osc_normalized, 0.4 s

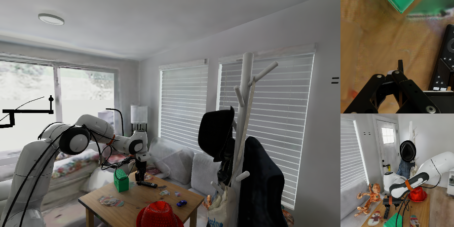R 599 115 52, 3 2 -100, 84 54 4, 55. Camera -38 -744 647, 72 69 -12, 69 -72 3

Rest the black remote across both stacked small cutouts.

[0.144, 0.057, -0.002, 0.005, 0.006, -0.098, -0.24]
